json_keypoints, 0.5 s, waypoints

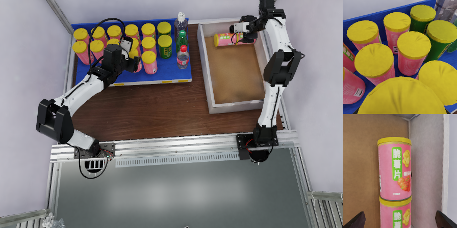R 555 -376 130, 41 35 -84, 90 2 45, 82. L 404 179 195, 74 -37 -56, -45 -90 1, 68. Camera -181 21 1031, 32 -1 -95, -6 -100 -1
{"right": {"points": [505.6, -417.7, 231.1, 508.9, -377.2, 107.1, 600.6, -374.7, 152.7]}, "left": {"points": [315.0, 223.5, 262.5, 383.9, 139.2, 195.6, 423.3, 218.2, 194.8]}}

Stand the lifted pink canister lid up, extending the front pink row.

{"right": {"points": [506.4, -418.7, 218.1, 506.1, -377.7, 94.5, 598.2, -374.8, 136.7]}, "left": {"points": [315.5, 231.2, 256.0, 388.6, 154.7, 187.2, 421.4, 225.5, 187.5]}}
